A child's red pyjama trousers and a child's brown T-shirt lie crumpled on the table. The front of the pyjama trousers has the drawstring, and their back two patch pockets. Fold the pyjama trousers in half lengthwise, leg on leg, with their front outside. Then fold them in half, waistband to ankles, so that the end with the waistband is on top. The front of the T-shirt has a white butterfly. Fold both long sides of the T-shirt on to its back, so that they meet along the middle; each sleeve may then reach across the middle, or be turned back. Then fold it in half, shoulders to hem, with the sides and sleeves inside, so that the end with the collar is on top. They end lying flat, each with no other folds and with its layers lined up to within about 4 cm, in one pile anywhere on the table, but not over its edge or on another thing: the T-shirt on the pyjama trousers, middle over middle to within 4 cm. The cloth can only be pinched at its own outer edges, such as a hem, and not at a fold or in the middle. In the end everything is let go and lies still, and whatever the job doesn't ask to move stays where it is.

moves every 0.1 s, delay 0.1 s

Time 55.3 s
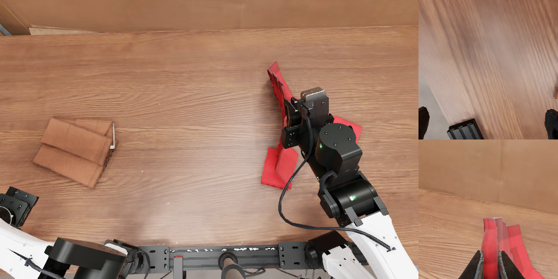C571 R538655327473532591595495530009 L383685262485599506534500594091

R460545515494500497492
R460548514493500496492
R461551513492499496492
R462553512492498495492
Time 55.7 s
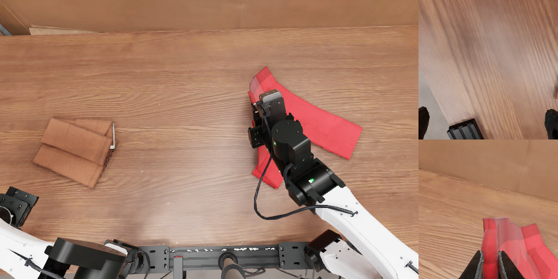C571 R522670331470539587593492535009 L383685262485599506534500594091

R463554512491497494492
R462553512491495494492
R461547513492495495492
R458540515493494497492
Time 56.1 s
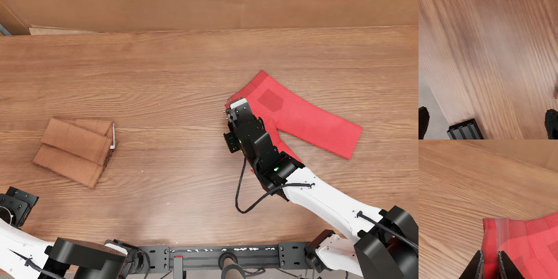C571 R510691333470553579589487543009 L383685262485599506534500594091

R458538515491493497492
R458539514489491497492
R459537512485490497492
R459538509482489496492
